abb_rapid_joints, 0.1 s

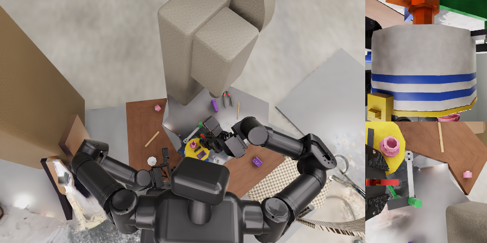R joints 117 -131 -117 -132 -131 58 -67, 328 -41 178, 33 36 -87, 72 -69 -1, 10. L joints 113 130 41 -129 132 -31 -33, 210 -60 120, 29 -95 -6, 3 -6 100, 27. Camera 20 58 1302, 32 1 -95, 6 -100 1
T_ROB_R: MoveAbsJ [117.3,-130.5,-116.6,-132.2,-131.3,57.8,-66.7], vmax, fine, tool0;
T_ROB_R: g_MoveTo 9.6;
T_ROB_L: MoveAbsJ [112.8,130.2,40.9,-129.3,132.1,-31.0,-33.0], vmax, fine, tool0;
T_ROB_L: g_MoveTo 27.0;

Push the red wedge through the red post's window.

T_ROB_R: g_MoveTo 0.0;
T_ROB_L: MoveAbsJ [112.9,130.1,40.7,-129.2,132.1,-30.3,-33.3], vmax, fine, tool0;
T_ROB_L: g_MoveTo 29.1;
